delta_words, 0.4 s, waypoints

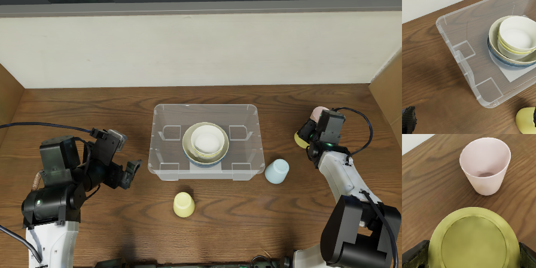R 408 736 424, 32 68 67, 82 16 -55, 61. L -201 596 264, 36 64 68, 88 0 -47, 92. Camera 883, 1 87 49, 100 -1 0

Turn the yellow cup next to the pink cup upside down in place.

R left 17 down 46 away 24 tipaway 1 ccw 8 tipright 11 close 4 L right 0 tipaway 0 open 1
